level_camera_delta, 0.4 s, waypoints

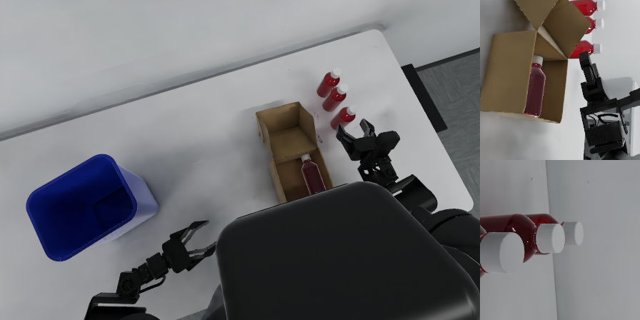R 362 753 291, -16 33 93, 99 0 17, 71. L -79 676 -46, 81 31 49, 52 0 -86, 50. Camera 859, 0 97 22, 100 0 0

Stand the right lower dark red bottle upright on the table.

R475453436444495486501 L500500500500500500500
